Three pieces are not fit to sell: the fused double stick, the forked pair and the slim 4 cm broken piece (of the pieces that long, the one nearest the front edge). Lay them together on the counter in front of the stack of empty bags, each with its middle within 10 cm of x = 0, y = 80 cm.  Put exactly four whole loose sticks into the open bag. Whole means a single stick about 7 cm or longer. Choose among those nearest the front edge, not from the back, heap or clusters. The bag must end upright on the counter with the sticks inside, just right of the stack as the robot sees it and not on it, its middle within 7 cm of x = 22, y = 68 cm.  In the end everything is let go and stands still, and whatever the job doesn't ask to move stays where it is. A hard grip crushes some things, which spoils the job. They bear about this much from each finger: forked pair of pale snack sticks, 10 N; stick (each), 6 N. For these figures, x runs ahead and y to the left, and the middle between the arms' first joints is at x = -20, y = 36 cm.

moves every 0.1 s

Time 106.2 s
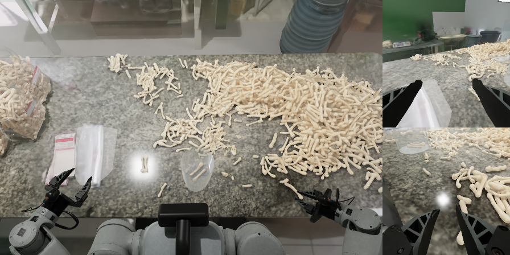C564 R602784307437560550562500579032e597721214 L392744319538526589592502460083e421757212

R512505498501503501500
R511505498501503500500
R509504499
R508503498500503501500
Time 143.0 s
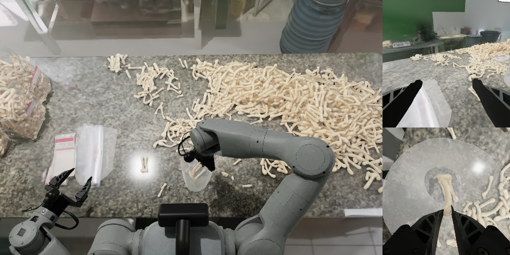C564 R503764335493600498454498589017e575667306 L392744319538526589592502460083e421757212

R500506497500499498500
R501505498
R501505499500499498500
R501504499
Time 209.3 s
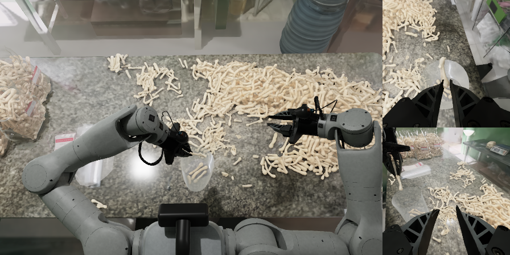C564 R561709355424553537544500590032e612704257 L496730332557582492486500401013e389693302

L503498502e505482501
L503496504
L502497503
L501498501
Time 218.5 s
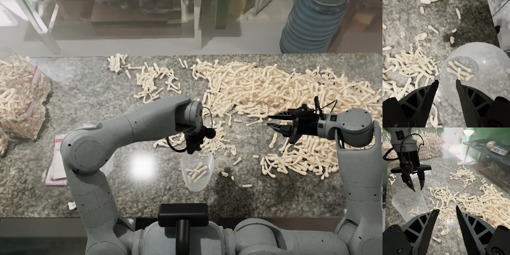C564 R561709355424553537544500590032e612704257 L504749347519598495475500403032e428658309

L501500504
L501500504500499499500
L501501502
hold
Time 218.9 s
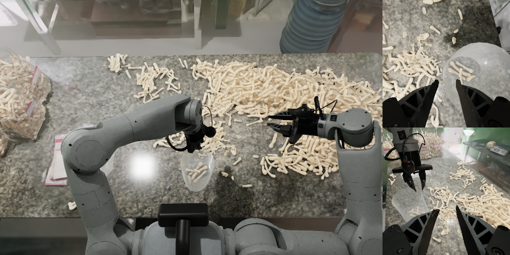C564 R561709355424553537544500590032e612704257 L504749348520598496476500403032e428659309

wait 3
L500505501
L500510501
L500512500
L500512499
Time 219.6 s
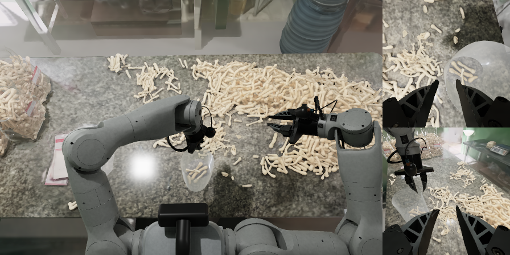C564 R561709355424553537544500590032e612704257 L504752349521598496477501403032e428660310

L500511498
L500510498
L500508499499500501500
L500506499
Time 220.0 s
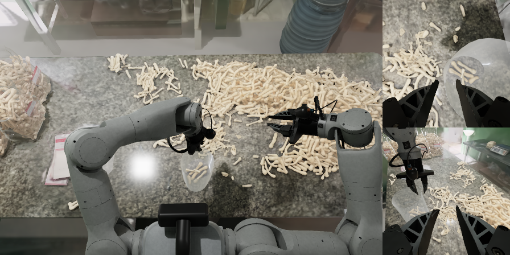C564 R561709355424553537544500590032e612704257 L504755349520598495477500403032e429662311

L500505499
L499506499
L499507499e497506504
L500506498e497506504
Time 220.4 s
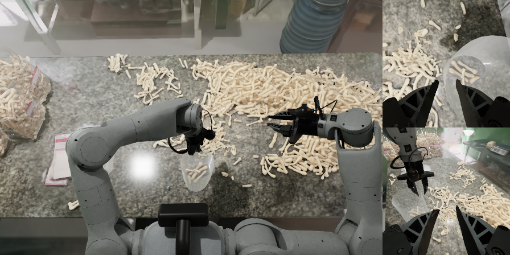C564 R561709355424553537544500590032e612704257 L504758349520598495477500403032e429663312

L501505498
L500504499
L499504500
L499504500
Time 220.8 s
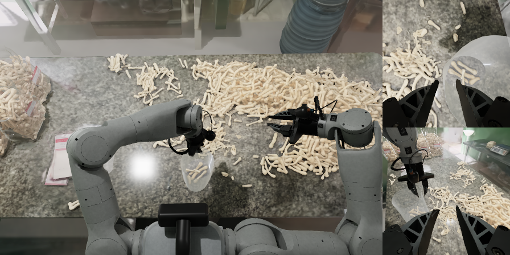C564 R561709355424553537544500590032e612704257 L504759349520598495477500403032e429665313

L499505500
L499505500
L499505499
L500505499
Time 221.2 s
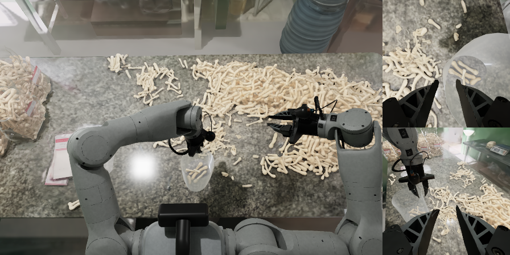C564 R561709355424553537544500590032e612704257 L504761349520598495477500403032e429665314

L500505499
L499505499
L499503499
L500502499500500500473
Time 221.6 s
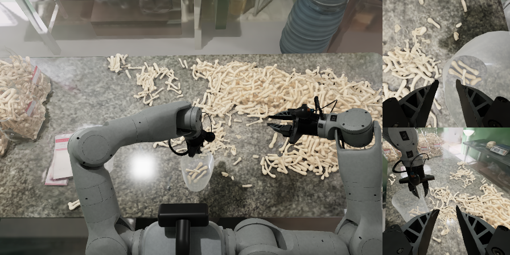C564 R561709355424553537544500590032e612704257 L504762349520598495478500403026e429666314

L500501499500500500473
L500500499500501500487
hold
hold
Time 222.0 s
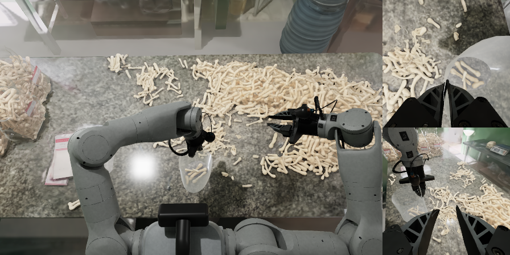C564 R561709355424553537544500590032e612704257 L504762349520598495477500403004e428666314

hold
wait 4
L500487500
L500474500
L491461506
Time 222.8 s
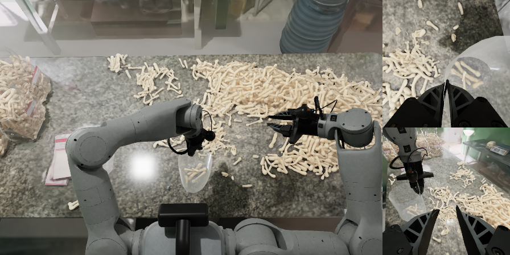C564 R561709355424553537544500590032e612704257 L503756348520598494476499403004e427663312

L481455510
L469459516e474491485
L461466518e470497487
L459469517
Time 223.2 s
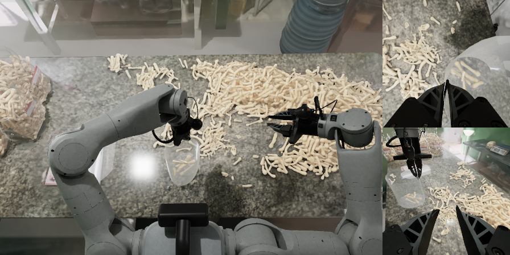C564 R561709355424553537544500590032e612704257 L490740352520598494475499403004e419659306

L458469517
L457469518
L457469518
L458470517
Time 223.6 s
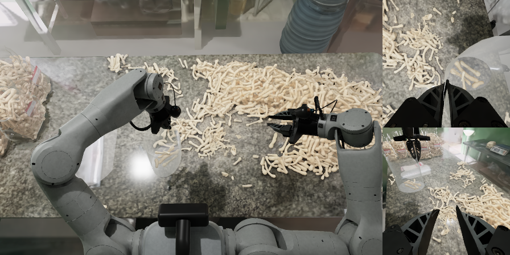C564 R561709355424553537544500590033e612704257 L472728358520598494475499403004e411657300

L459470516
L468476514
L476482511
L487491506
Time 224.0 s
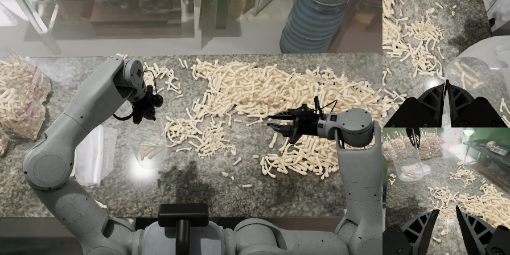C564 R561709355424553537544500590033e612704257 L460720362520598495476500403004e408656297

L495497503
hold
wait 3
L496504502
L492508503
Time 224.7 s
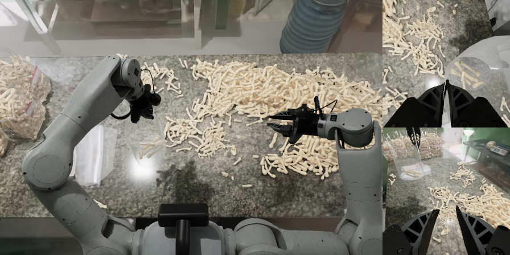C564 R561709355424553537544500590033e612704257 L458720363520598495477500403004e408657297

L490511504
L490511504e501498499
L494508502e504494497
L494506502
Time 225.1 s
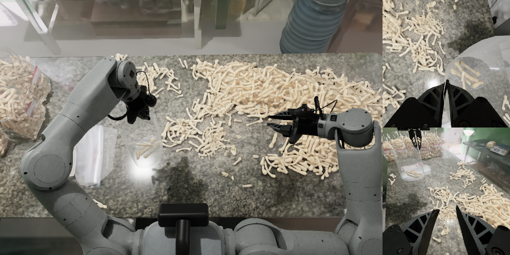C564 R561709355424553537544500590033e612704257 L455724364520598495477500403004e407657297

L493507503
L491510504
L490512504
L490511504e501499500
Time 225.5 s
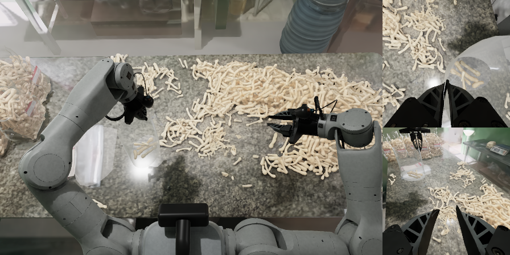C564 R561709355424553537544500590033e612704257 L451728365520598495476500403004e406658297

L490511504e503497499
L490509504
L491509504
L491510504
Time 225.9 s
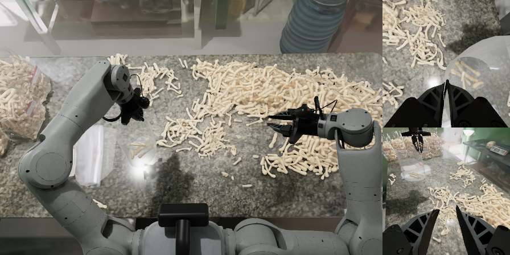C564 R561709355424553537544500590033e612704257 L447731367520598495476500403004e406658297

L490511504
L490511504
L490511504e502500501
L490511504e503499502
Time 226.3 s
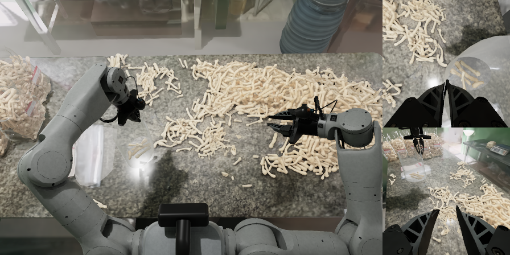C564 R561709355424553537544500590033e612704257 L443736368520598495476500403004e405659298

L490510505
L495506504
L494508503
L491509504
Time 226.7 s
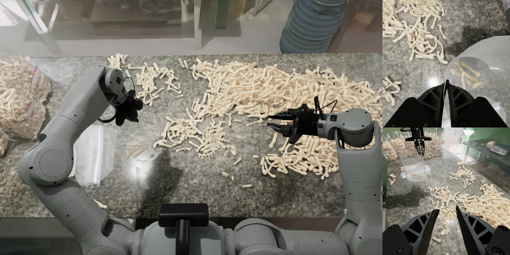C564 R561709355424553537544500590033e612704257 L440739370520598495476500403004e406660298

L489511504
L490511504
L490511504e502501502
L490511504e503501503
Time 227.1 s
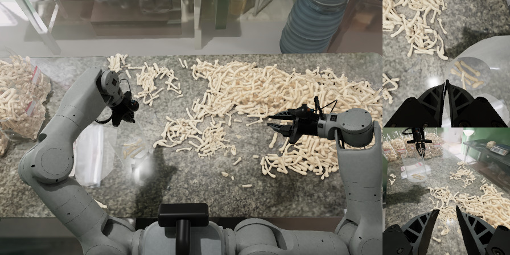C564 R561709355424553537544500590033e612704257 L435743371520598495476500403004e405661299

L490510504
L494507503
L494509502
L492510503
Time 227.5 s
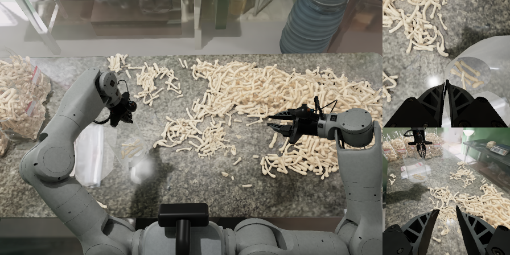C564 R561709355424553537544500590033e612704257 L433746372520598495476500403004e405662300

L490512504
L491512504
L492512503
L492510503
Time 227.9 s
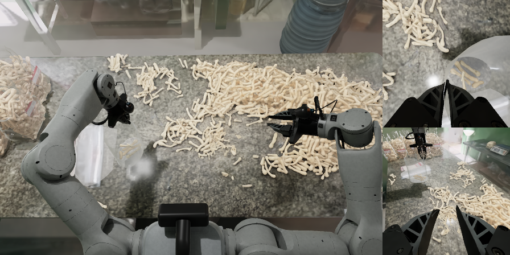C564 R561709355424553537544500590033e612704257 L429751373520598495476500403004e404665302

L492509503
L495507502e504500502
L497507501e504499502
L498507502
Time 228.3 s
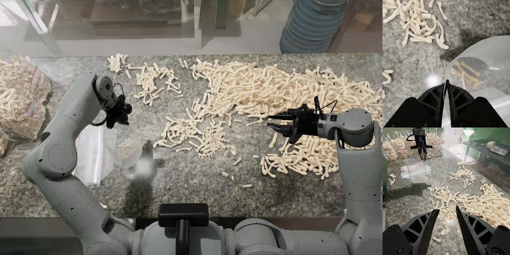C564 R561709355424553537544500590033e612704257 L427754374520598495477500403004e405665302

L499507502
L499508501
L499507501
L499506501
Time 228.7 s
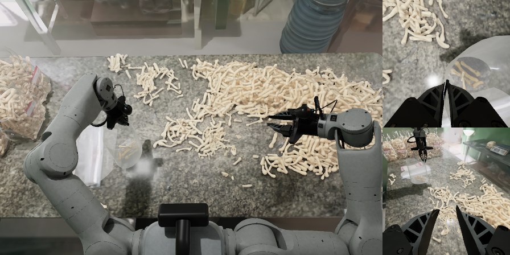C564 R561709355424553537544500590033e612704257 L427756374520598495477500403004e404666303

L499506501
L499506501
L498505501
L499503501
